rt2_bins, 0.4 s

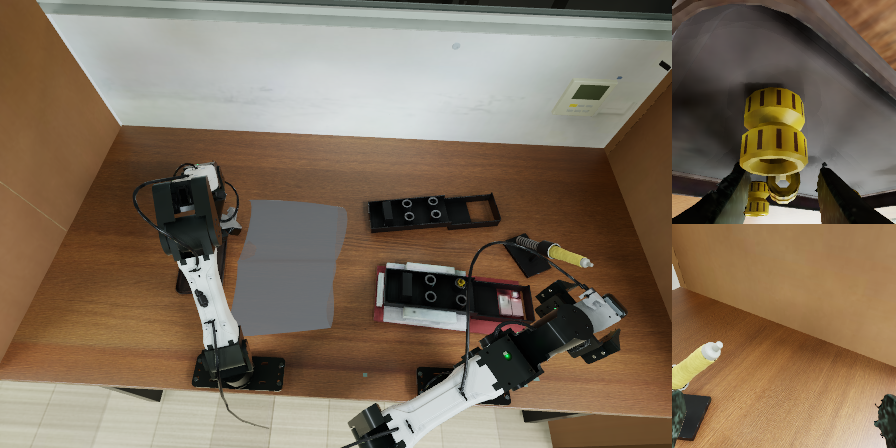R 114 -444 246, 48 -85 -21, -87 -50 1, 94. L 302 409 18, -39 31 -87, -68 -74 4, 36. Camera -145 38 925, 52 1 -85, 5 -100 2

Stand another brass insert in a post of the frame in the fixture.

0 128 128 128 128 128 128 0 128 128 128 127 128 128 255
